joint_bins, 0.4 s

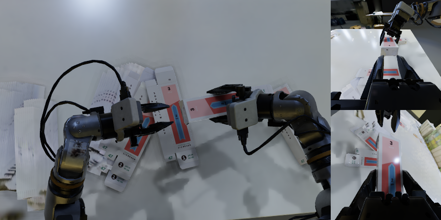R joints -49 -63 43 15 33 -20 61, 318 -93 103, 19 82 -55, 89 9 45, 51. L joints -36 29 -2 -20 -17 50 -68, 291 7 139, 21 -94 -25, -98 -21 -3, 28. Camera 102 13 916, 25 -1 -97, -3 -100 0

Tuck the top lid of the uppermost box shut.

128 128 128 128 128 128 128 123 130 130 131 126 126 128 127 85
